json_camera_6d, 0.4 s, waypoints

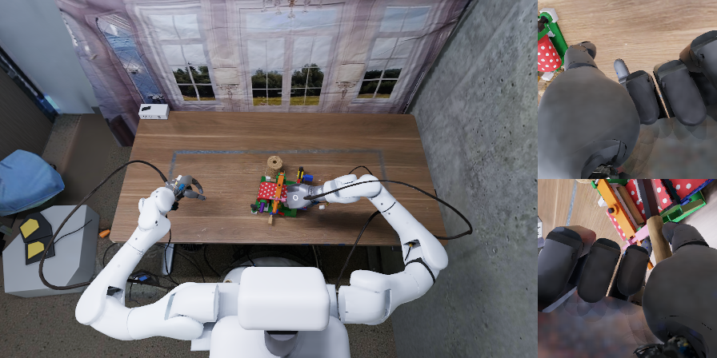R 108 88 1263, 7 -4 100, 98 19 -6, 15, tips -61 -148 231, -59 -170 230, -26 -135 139, -12 -143 129, 5 -151 122. L -265 66 1277, 40 59 70, -44 -55 71, 28, tips -69 149 218, -68 186 218, -32 147 125, -13 153 117, 9 153 118. Camera 1335, 1 -48 -88
{"right": {"position": [0.108, 0.088, 1.263], "rotation": [0.185, -0.982, -0.048, 0.980, 0.188, -0.061], "gripper": 0.015, "thumb": [-0.061, -0.148, 0.231], "index": [-0.059, -0.170, 0.230], "middle": [-0.026, -0.135, 0.139], "ring": [-0.012, -0.143, 0.129], "little": [0.005, -0.151, 0.122]}, "left": {"position": [-0.265, 0.066, 1.277], "rotation": [-0.803, 0.594, -0.045, -0.443, -0.545, 0.712], "gripper": 0.028, "thumb": [-0.069, 0.149, 0.218], "index": [-0.068, 0.186, 0.218], "middle": [-0.032, 0.147, 0.125], "ring": [-0.013, 0.153, 0.117], "little": [0.009, 0.153, 0.118]}}

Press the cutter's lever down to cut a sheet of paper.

{"right": {"position": [0.108, 0.080, 1.260], "rotation": [0.186, -0.982, -0.039, 0.980, 0.188, -0.060], "gripper": 0.000, "thumb": [-0.061, -0.148, 0.231], "index": [-0.059, -0.170, 0.230], "middle": [-0.026, -0.135, 0.139], "ring": [-0.012, -0.144, 0.129], "little": [0.005, -0.151, 0.122]}, "left": {"position": [-0.266, 0.066, 1.277], "rotation": [-0.803, 0.594, -0.044, -0.443, -0.546, 0.711], "gripper": 0.030, "thumb": [-0.069, 0.149, 0.218], "index": [-0.068, 0.185, 0.218], "middle": [-0.032, 0.147, 0.125], "ring": [-0.013, 0.153, 0.117], "little": [0.009, 0.153, 0.118]}}
